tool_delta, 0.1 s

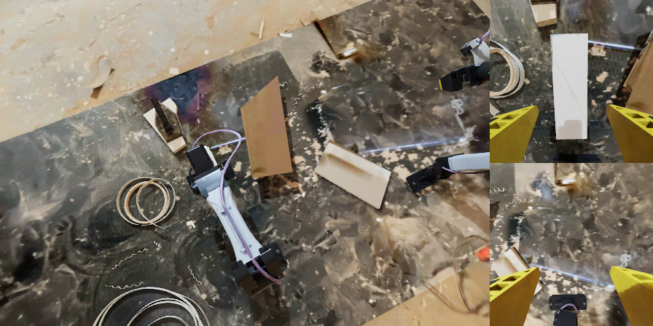R 696 715 496, -18 90 40, 92 1 40, 94. L -119 843 192, -13 95 28, 90 -1 44, 94. Camera 1023, 0 96 27, 100 0 0

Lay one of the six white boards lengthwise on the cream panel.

R500500500 L499498512501500501501
